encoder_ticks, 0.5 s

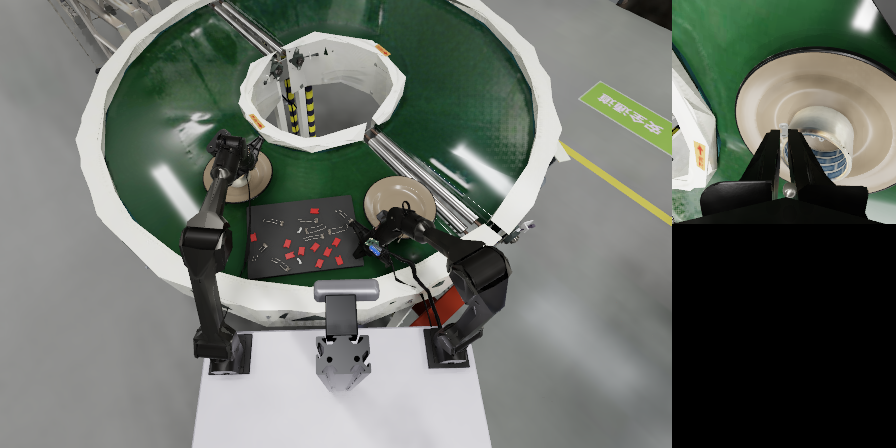R joints 29 99 -56 35 46 50, 255 -66 29, -2 45 -89, 73 62 29, 0. L joints -8 123 -116 5 62 -62, 538 254 112, 43 4 -90, -73 60 -32, 5. Camera -138 11 997, 46 -2 -89, -4 -100 0
2375,3180,1413,2442,2569,2617,0,1963,3452,723,2110,2757,1343,5

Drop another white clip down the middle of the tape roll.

2377,3198,1424,2443,2549,2612,0,2074,3526,634,2006,2740,1380,0
